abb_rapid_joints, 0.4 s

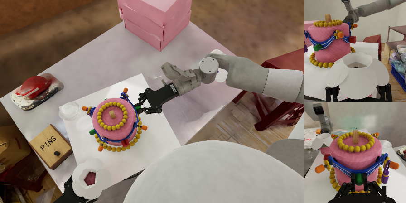R joints 56 66 -78 -105 64 -8 47, 357 -46 278, 3 98 -18, 100 -3 1, 16. L joints -89 95 143 -109 -63 -48 -48, 230 187 223, 25 -97 -5, -97 -25 0, 70. Camera 108 37 897, 37 -19 -91, -47 -89 0
T_ROB_R: MoveAbsJ [56.2,66.0,-77.9,-104.9,64.3,-8.2,47.4], vmax, fine, tool0;
T_ROB_R: g_MoveTo 15.5;
T_ROB_L: MoveAbsJ [-88.8,94.8,142.7,-109.5,-63.2,-48.1,-48.0], vmax, fine, tool0;
T_ROB_L: g_MoveTo 70.0;

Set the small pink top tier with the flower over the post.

T_ROB_R: MoveAbsJ [55.3,65.2,-78.5,-104.0,63.5,-9.2,47.2], vmax, fine, tool0;
T_ROB_R: g_MoveTo 3.7;
T_ROB_L: MoveAbsJ [-76.5,93.9,131.2,-110.1,-62.2,-48.9,-45.7], vmax, fine, tool0;
T_ROB_L: g_MoveTo 44.8;
